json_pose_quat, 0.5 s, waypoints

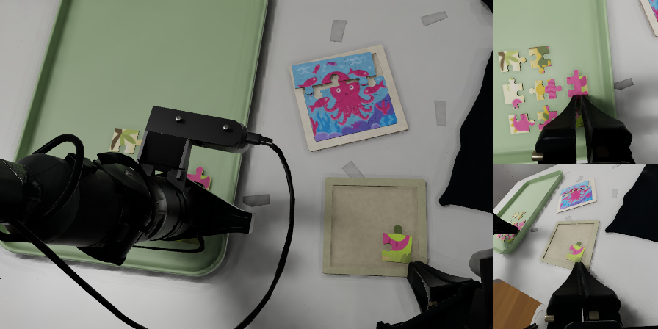R 155 -67 15, 66 46 -59, 30 -88 -36, 0. L 225 171 17, 34 -3 -94, -18 -98 -3, 6. Camera 1 0 709, 36 15 -92, 6 -99 -14
{"right": {"position": [0.155, -0.067, 0.015], "rotation": [0.232, -0.889, -0.065, -0.389], "gripper": 0.000}, "left": {"position": [0.225, 0.171, 0.017], "rotation": [0.000, 0.981, -0.090, 0.173], "gripper": 0.006}}

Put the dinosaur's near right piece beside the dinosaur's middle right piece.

{"right": {"position": [0.154, -0.069, 0.013], "rotation": [0.222, -0.895, -0.067, -0.380]}, "left": {"position": [0.224, 0.172, 0.017], "rotation": [-0.001, 0.981, -0.090, 0.171], "gripper": 0.021}}
